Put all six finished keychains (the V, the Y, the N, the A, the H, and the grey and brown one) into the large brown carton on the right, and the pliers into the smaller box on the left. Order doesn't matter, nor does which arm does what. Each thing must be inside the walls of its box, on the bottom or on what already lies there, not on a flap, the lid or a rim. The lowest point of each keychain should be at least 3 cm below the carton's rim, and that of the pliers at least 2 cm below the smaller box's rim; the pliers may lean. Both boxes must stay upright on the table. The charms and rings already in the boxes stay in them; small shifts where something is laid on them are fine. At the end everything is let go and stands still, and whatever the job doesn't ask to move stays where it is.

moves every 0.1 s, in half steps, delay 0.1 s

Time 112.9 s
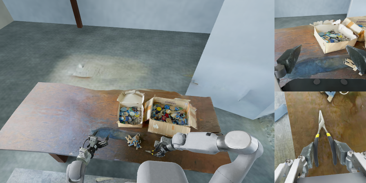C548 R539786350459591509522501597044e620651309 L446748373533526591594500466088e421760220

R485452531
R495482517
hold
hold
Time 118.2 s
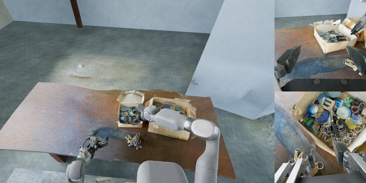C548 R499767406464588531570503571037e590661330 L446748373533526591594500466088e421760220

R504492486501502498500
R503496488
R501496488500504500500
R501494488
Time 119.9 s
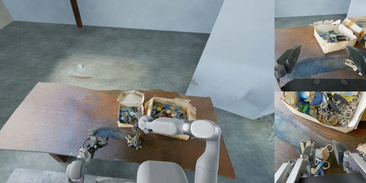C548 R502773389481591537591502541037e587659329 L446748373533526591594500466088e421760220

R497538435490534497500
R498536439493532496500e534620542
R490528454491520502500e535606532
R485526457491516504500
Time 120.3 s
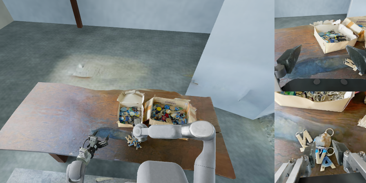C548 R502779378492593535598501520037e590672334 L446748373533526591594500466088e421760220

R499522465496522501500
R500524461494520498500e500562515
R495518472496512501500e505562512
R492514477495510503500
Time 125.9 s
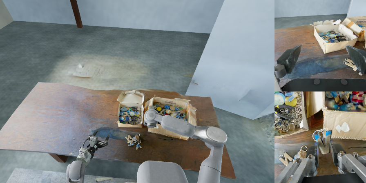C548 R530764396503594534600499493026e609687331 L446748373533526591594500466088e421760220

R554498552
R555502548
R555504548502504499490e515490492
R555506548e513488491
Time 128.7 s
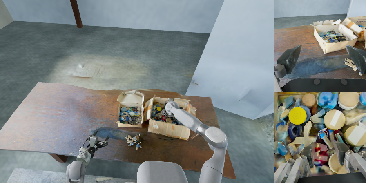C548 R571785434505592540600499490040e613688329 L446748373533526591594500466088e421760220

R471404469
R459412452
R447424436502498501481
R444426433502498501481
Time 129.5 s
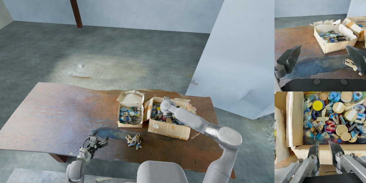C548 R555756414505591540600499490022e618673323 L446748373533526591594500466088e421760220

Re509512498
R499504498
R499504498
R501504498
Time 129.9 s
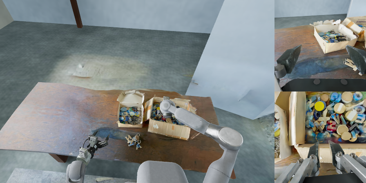C548 R555755414505591541600499490022e618673323 L446748373533526591594500466088e421760220

R501504498
R501504498
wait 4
R484510498e494506507
R442536486501502498500e467522528
R383572466499504498500e430546551
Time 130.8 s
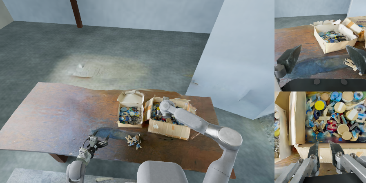C548 R553756413505591541599499489022e616675325 L446748373533526591594500466088e421760220

R330602431494502498500e399570566
R304614397492502500500e381588565
R298612366489504503500e371598554
R315596350486506506500e378596535
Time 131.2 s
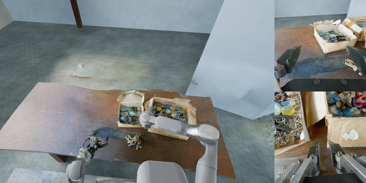C548 R522775399509592539599497483022e598688335 L446748373533526591594500466088e421760220

R351572362485504508500e401580521
R405542406488502505500e438550508
R462516458e472522503
R490502491
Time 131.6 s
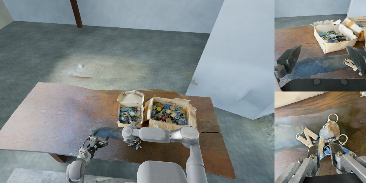C548 R497787377507595531598499481022e581702340 L446748373533526591594500466088e421760220

hold
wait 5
R501518511
R504538522
R505542518
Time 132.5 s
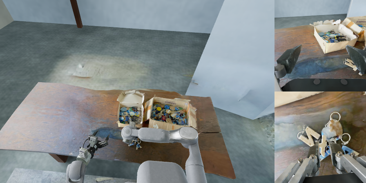C548 R496789378506595531598500480022e580703340 L446748373533526591594500466088e421760220

R505536512
R500524506
R501516502
R500508500500498500478
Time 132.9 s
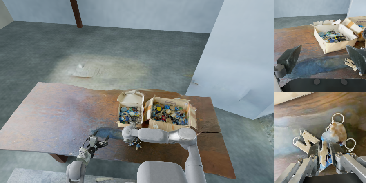C548 R497795380507595530598500480022e579706339 L446748373533526591594500466088e421760220

R501504498500498500478
R501502498500500500487
R502502499500500500492
R502502499500500500492
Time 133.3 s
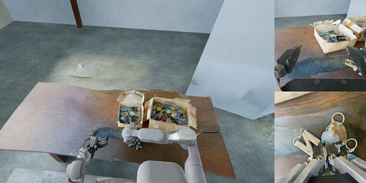C548 R497796380506595531598500480009e579706340 L446748373533526591594500466088e421760220

R502502499500500500492
R502494499
R502486501
R505460504
R508436508
R519424520
R529422529
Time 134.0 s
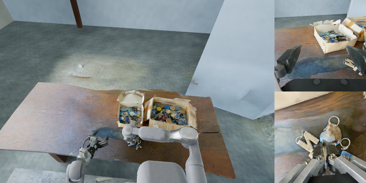C548 R498788380507595530598499480009e581703340 L446748373533526591594500466088e421760220

R523452523
R508480510
hold
hold
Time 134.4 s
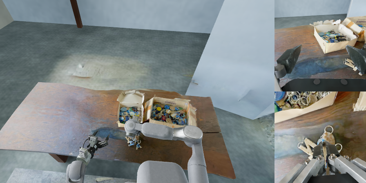C548 R501780383506595531598500480009e585698339 L446748373533526591594500466088e421760220

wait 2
R523478521
R545458541502498499492
R557446557504498499492
R554450554
R550458551504500501492
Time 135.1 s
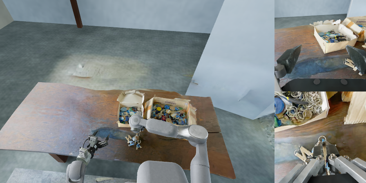C548 R511771392506595531599499483009e591694338 L446748373533526591594500466088e421760220

R549464549
R549470549502500501492
R548474550502500501492
R551482549504500501492
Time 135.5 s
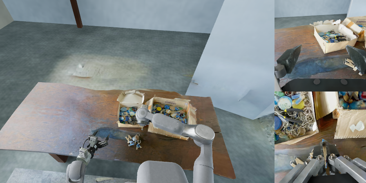C548 R519766400506594533599499484009e597692336 L446748373533526591594500466088e421760220

R553486550
R555492550502500501492
R554496552502498499492
R557500551
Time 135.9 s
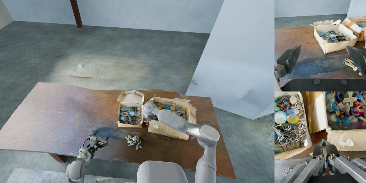C548 R529764410505594535599500486009e602691335 L446748373533526591594500466088e421760220

R555500550502500501492
R557500551
R557502549502500501492
R557504549
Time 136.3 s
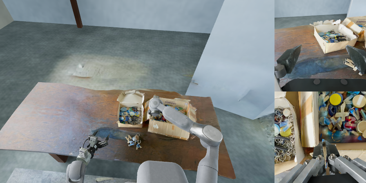C548 R540763420505593536599500487009e605691334 L446748373533526591594500466088e421760220

R555504548502500499492
R555506548
R556510546502500501492
R556520546
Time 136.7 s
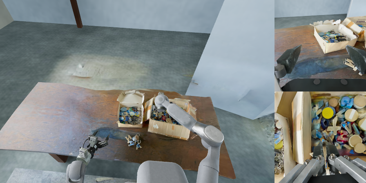C548 R551763431504592539599500489009e606691333 L446748373533526591594500466088e421760220

R552530543502500501492e498484499
R537550531e496490501
R535558522502498494492
R516570511
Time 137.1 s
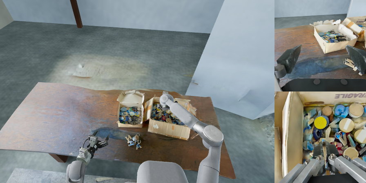C548 R559770438504592540599500490009e607691333 L446748373533526591594500466088e421760220

R508578502500498500492
R502566501
R503554497e491504504
R502530499500502500516e491494504
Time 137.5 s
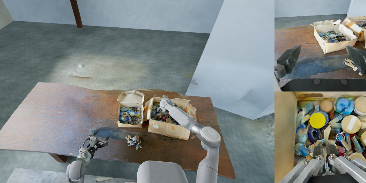C548 R560783439503591541600501491009e606696333 L446748373533526591594500466088e421760220

R504508501501500496516
R499498502501500498513
hold
hold
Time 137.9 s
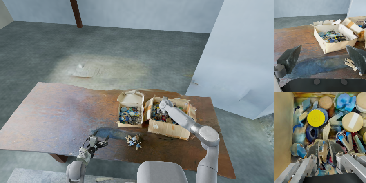C548 R561785439504591541600500491023e605695334 L446748373533526591594500466088e421760220

hold
hold
R496458493
R494418484
R483398464502498501526
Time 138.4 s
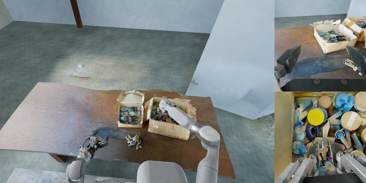C548 R560781437505592540600499490023e606693333 L446748373533526591594500466088e421760220

R476404442502498501526
R469414425501498502518
R467418423502498501505
R467422423
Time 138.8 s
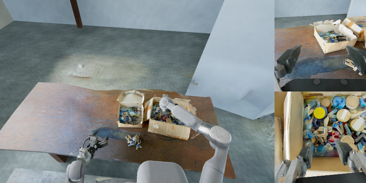C548 R556763425505592540599499490048e613683328 L446748373533526591594500466088e421760220

R467422423
R481452455
R493482488
hold
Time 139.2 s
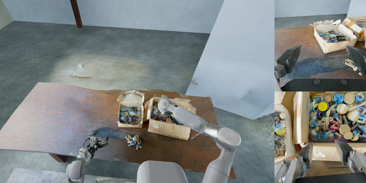C548 R551751413504591540600499491048e617676325 L446748373533526591594500466088e421760220

hold
hold
R482510499500494500500e495500505
R429534493502480501500e471500517
R362566475501458498500e439500533
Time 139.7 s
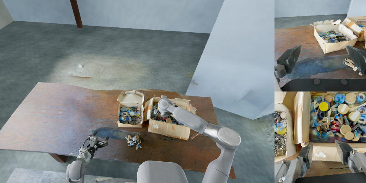C548 R548752413503591541600500494048e615676325 L446748373533526591594500466088e421760220

R313600441495442495500e409500544
R296620405491432494500e392502545
R308628377487430494500e390504538
R342622364485436494500e397506530
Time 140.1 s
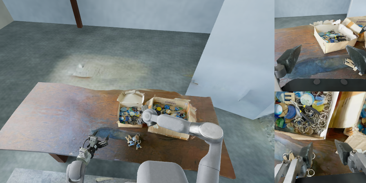C548 R511771401487592537594499535048e599676333 L446748373533526591594500466088e421760220

R390600377486450492500e414506520
R438564415489468493500e445506512
R476528465497486497500e478502504
R496508491
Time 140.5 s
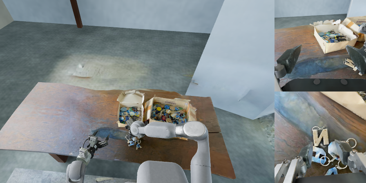C548 R491788380481595525578499563048e584677337 L446748373533526591594500466088e421760220

hold
hold
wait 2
R492512506
R487524511
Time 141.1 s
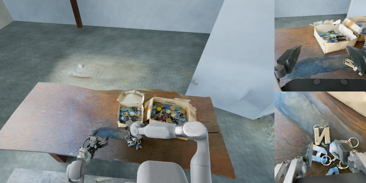C548 R491788380481595525578499563048e583677337 L446748373533526591594500466088e421760220

R487530509
R492520506
R495516505
R495516505
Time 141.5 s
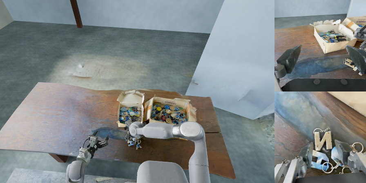C548 R489792382481595525578499563048e581680338 L446748373533526591594500466088e421760220

R493518502
R493516502
R496510501
R498508499
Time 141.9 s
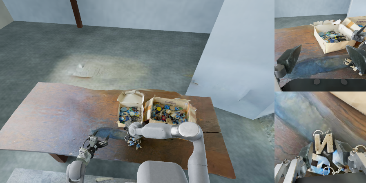C548 R488795383481595525578499563048e579682338 L446748373533526591594500466088e421760220

R498510499
R499512498
R499512498
R500508500
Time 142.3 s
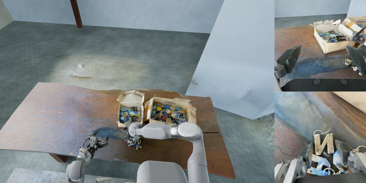C548 R488796383481595525578499563048e579683339 L446748373533526591594500466088e421760220

R501506498
R501506496
R501506496
R501506496
R501506496
R501506496
R501506496
R501506496
R501506496
R501506496
R501506496
R501506496
R501504496
R501502496
R501502496498500499460
R501504496498500499460
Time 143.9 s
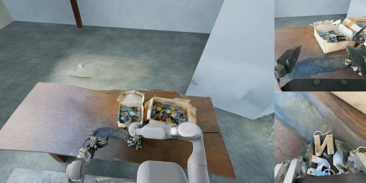C548 R488796384481595525578499563038e579683339 L446748373533526591594500466088e421760220

R500504494498500501462
R500504494498500501463
R498504493498500499463
R498504493498500499463
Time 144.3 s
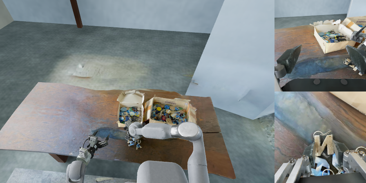C548 R488796384481595525578499562037e579683339 L446748373533526591594500466088e421760220

R500496494
R500488494
R503460497
R506434508
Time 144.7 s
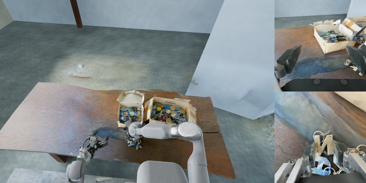C548 R488795382481595523578500562037e580682338 L446748373533526591594500466088e421760220

R518420524
R530418527
R519448520
R503476511
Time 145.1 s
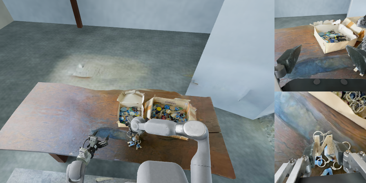C548 R492782385481595524578500562037e584675336 L446748373533526591594500466088e421760220

R498494499
R500496500
R499496502
R499494502
R499494502
R499494502
R499494502
R499494502
R499496502
hold
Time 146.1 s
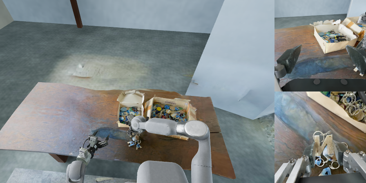C548 R492780386481595524578500562037e585673335 L446748373533526591594500466088e421760220

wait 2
R525474513
R551450526500498500490
R575430543
R586424548504498495490
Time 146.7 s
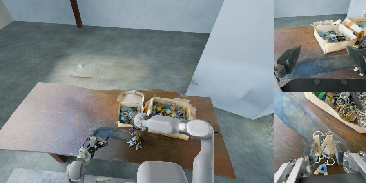C548 R499772389479595522577503564037e584660330 L446748373533526591594500466088e421760220

R580438542504498495490
R577450546506500493490
R569468537
R567472535
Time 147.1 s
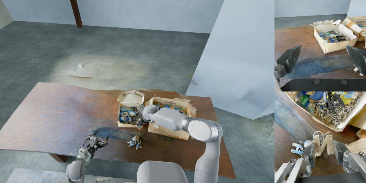C548 R513762396480595523576501565037e580644321 L446748373533526591594500466088e421760220

R567480535501498498490
R567484535
R571492538
R569496535
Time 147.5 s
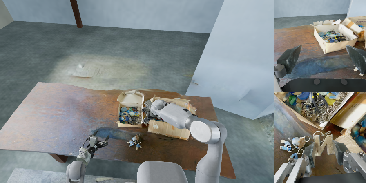C548 R524759401480595522575500566037e581641318 L446748373533526591594500466088e421760220

R568502533499500498490
R566504532
R565504534
R566504532500500500490
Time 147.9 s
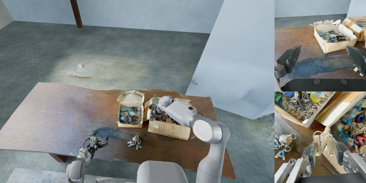C548 R539758408481596522574499567037e586643319 L446748373533526591594500466088e421760220

R566504532
R563504534499500502490
R563504534e504514509
R565504534500498500490e497512512
